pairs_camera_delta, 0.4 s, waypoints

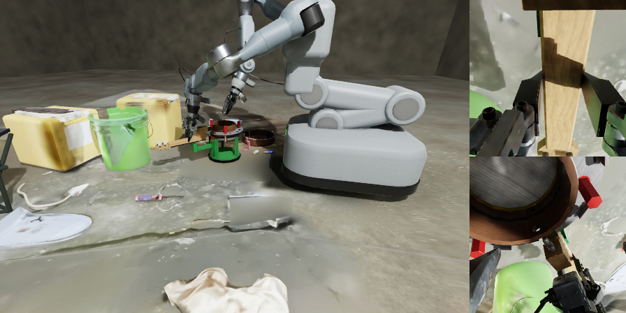R -59 -242 1364, -43 90 10, 26 22 -94, 101. L -259 -95 1317, -22 94 25, 58 33 -74, 30. Camera 603, 0 -92 -40

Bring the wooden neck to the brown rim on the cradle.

R: position x=-22 y=+0 z=+13 rotation rx=+7.6 ry=-18.2 rz=-0.3 grip=+1 | L: position x=-1 y=-1 z=+0 rotation rx=+0.0 ry=-0.1 rz=+0.1 grip=-30
